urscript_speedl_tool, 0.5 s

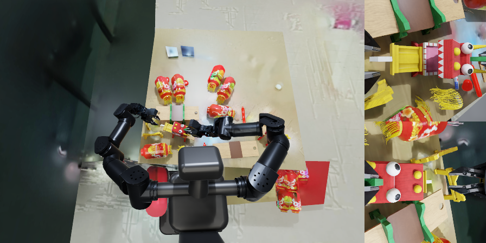R 28 1160 331, -68 70 24, 32 -1 95, 10. L -193 1185 402, 54 82 -19, -33 0 -94, 29. Camera 1326, -1 95 32, 100 1 0

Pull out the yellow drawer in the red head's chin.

speedl(in_tool([-0.024, -0.001, -0.002, 0.00, 0.45, 0.01]), a=5) # right
rq_move(255) # right
speedl(in_tool([-0.001, 0.000, 0.000, 0.00, 0.00, 0.00]), a=5) # left
rq_move(185) # left
